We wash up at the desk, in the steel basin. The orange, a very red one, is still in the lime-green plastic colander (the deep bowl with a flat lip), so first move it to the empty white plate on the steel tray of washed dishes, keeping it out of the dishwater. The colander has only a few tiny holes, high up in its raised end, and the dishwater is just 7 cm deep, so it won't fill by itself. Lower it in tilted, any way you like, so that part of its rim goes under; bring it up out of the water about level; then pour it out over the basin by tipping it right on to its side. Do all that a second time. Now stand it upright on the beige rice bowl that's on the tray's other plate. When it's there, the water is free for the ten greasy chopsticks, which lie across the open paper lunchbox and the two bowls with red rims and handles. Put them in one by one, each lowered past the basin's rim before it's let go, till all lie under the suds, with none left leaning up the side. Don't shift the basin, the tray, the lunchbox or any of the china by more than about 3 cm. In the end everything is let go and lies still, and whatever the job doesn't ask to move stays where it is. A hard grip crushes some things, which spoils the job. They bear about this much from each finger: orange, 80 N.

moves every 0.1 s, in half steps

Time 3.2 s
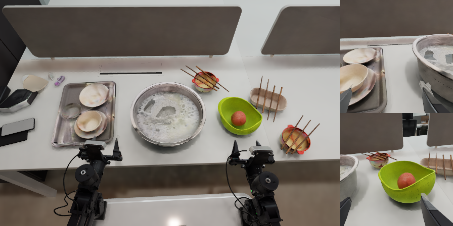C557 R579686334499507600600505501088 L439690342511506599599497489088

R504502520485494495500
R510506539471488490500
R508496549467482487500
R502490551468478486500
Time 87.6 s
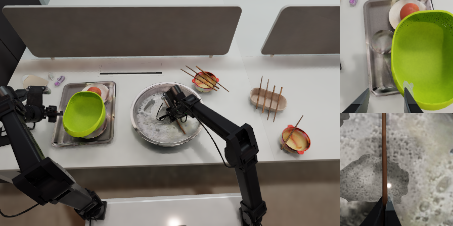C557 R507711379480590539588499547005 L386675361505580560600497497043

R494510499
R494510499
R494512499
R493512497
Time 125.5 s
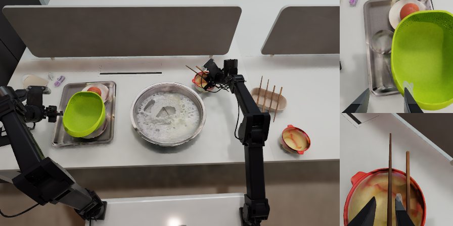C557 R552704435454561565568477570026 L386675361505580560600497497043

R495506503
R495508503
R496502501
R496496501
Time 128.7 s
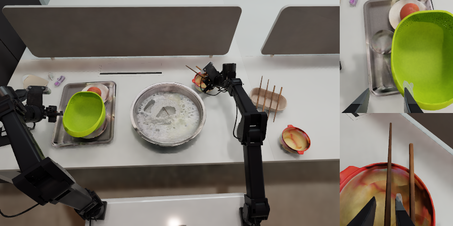C557 R552712437453560564567477571026 L386675361505580560600497497043

hold
hold
hold
R500502500500500500474
R502504500500500498474
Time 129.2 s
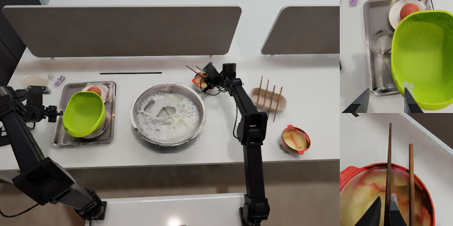C557 R552712437453560564567477571010 L386675361505580560600497497043

R502504500500500498487
R500504500498500500495
R505464487498502500495
R510424471498502500495
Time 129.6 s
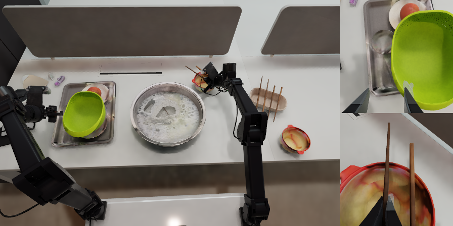C557 R552711437453561564567477571006 L386675361505580560600497497043

R521406465
R528406470
R524432460
R516446452496502501495
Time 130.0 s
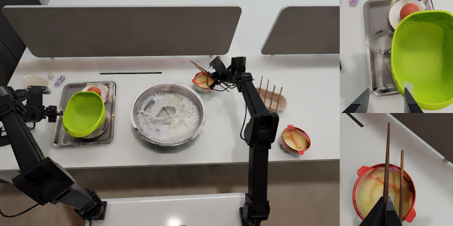C557 R558695429454561564568478570006 L386675361505580560600497497043

R492452444496504501495
R471460439494506501495
R455478440495510503495
R451488443495512503495
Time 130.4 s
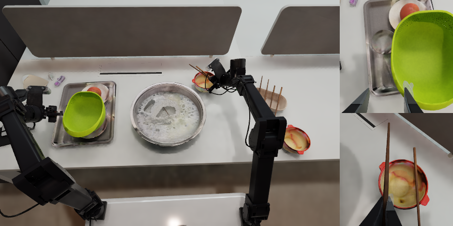C557 R552691417456564562570482569006 L386675361505580560600497497043

R454490448495514503495
R456490448495516503495
R456490448495516503495
R456492448495514503495
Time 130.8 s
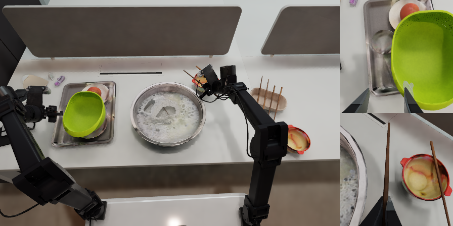C557 R543691406460567562575486564006 L386675361505580560600497497043

R456492448495514503495
R456492446495514503495
R456492446495516503495
R456494446495516505495
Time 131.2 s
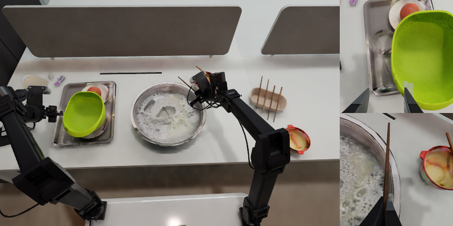C557 R535691397463570561579490560006 L386675361505580560600497497043

R458494445495516505495
R458494445493514504495
R456496448493514504495
R458502445493516504495
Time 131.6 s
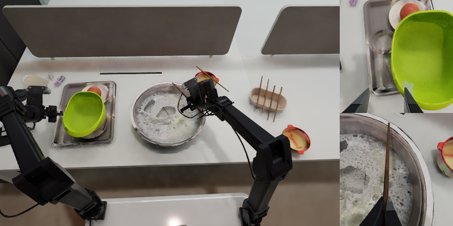C557 R524691385466572560584495554006 L386675361505580560600497497043

R458516445492514502495
R459522449494514501495
R463536461496512503495
R465542471498510502495
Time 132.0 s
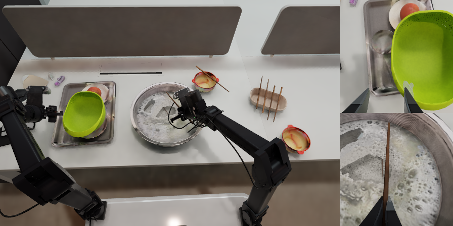C557 R516697375468575558586498550006 L386675361505580560600497497043

R481524488500508502495
R485526495
R485534497
R489532496
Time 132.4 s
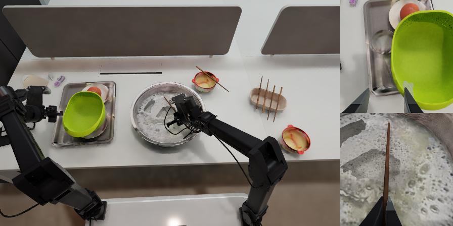C557 R512703373469575558587499549006 L386675361505580560600497497043

R489526496
R490520500
R492522500
R493520497
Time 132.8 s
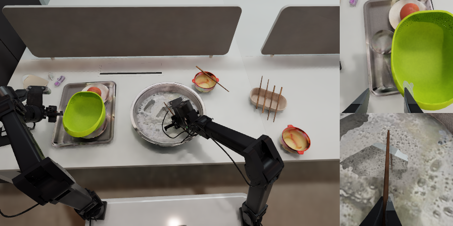C557 R510707372469575558587499549006 L386675361505580560600497497043

R496516501
R496516501
R496512501
R496510501
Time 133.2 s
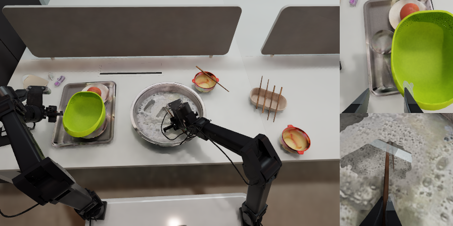C557 R509710371469575558587499549006 L386675361505580560600497497043

R496512499
R498514498
R500508500
hold
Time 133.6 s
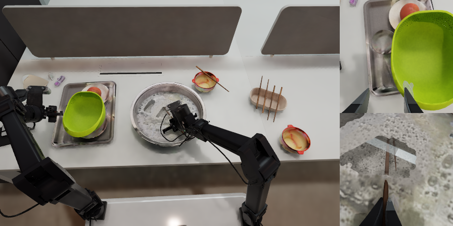C557 R508711371469575558587499549006 L386675361505580560600497497043

R501500504
hold
hold
hold
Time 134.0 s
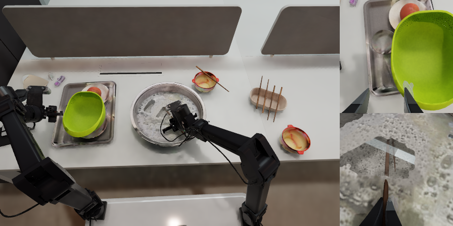C557 R508711371469575559588498548006 L386675361505580560600497497043

hold
hold
hold
R502488500500500500521
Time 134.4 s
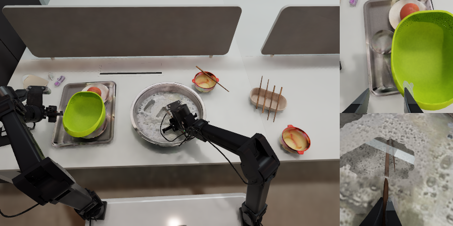C557 R509711371470575559588498548008 L386675361505580560600497497043

R502476500500500500521
R506460519500500500516
R508444539
R515444550
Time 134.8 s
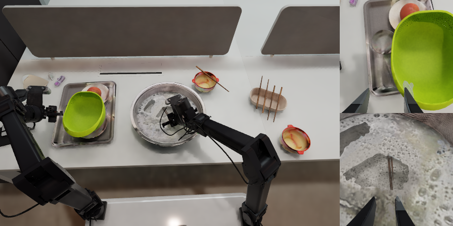C557 R509703376469573560588499547026 L386675361505580560600497497043

R518456549
R520466545497496496500
R522466546499494496500
R529470549501492494500
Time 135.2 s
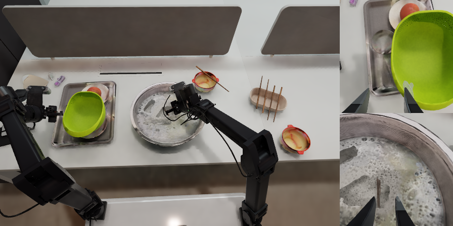C557 R512696385470573561588498547026 L386675361505580560600497497043

R533474550502492491500
R539482551504492491500
R541486551506490491500
R543492550506488491500
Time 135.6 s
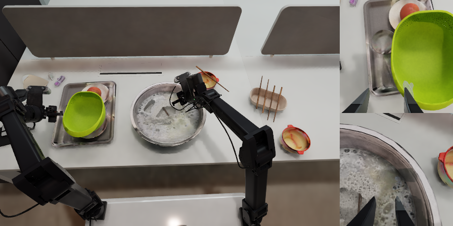C557 R520692397471573562586491550026 L386675361505580560600497497043

R545496550508488488500
R547498549508488488500
R547498549508488488500
R545498548508488490500
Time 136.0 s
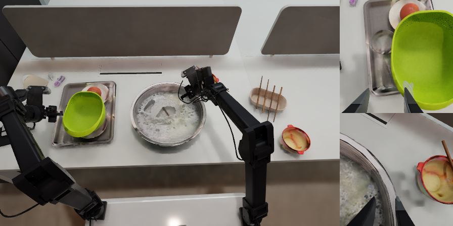C557 R529692408473571565583483553026 L386675361505580560600497497043

R547500547508486490500
R547502549510486490500
R547502549510488490500
R547502549510488490500
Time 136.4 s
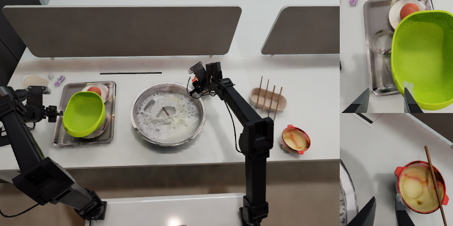C557 R540694417474569567579475557026 L386675361505580560600497497043

R547500549510486490500
R547502547510486490500
R546506545510486490500
R548508545510488490500
